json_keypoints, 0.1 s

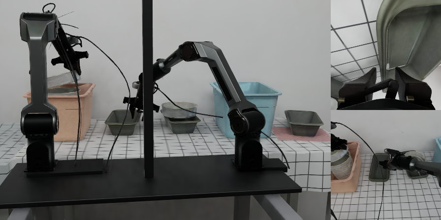R 455 37 57, 55 21 -81, 3 96 27, 34. L 439 271 243, 54 -27 -79, 17 96 -21, 4. Camera -1043 -22 414, 98 -3 -22, -3 -100 0
{"right": {"points": [388.8, 11.4, 154.3, 454.3, 10.6, 50.2, 456.0, 62.4, 64.8]}, "left": {"points": [373.3, 303.4, 338.2, 440.6, 282.3, 240.3, 436.4, 258.8, 245.5]}}

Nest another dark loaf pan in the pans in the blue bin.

{"right": {"points": [394.2, 9.1, 145.7, 458.5, 23.4, 44.8, 459.5, 42.6, 50.2]}, "left": {"points": [376.0, 308.2, 325.1, 442.0, 282.3, 227.7, 438.7, 263.1, 232.6]}}
